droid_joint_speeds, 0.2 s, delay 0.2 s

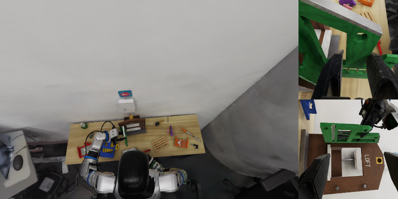R joints -21 -28 85 19 -57 27 -61, 174 12 111, 62 76 16, -19 -6 98, 64. L joints -25 45 -13 8 -18 4 -70, 260 98 155, 15 -85 -50, -99 -17 0, 24. Camera 30 -40 1205, 43 -2 -90, -1 -100 2

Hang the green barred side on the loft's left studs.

[0.00, 0.00, 0.00, 0.00, 0.00, 0.00, 0.00, 0.20, -0.15, -0.04, -0.03, 0.20, 0.03, -0.05, -0.05, 1.00]
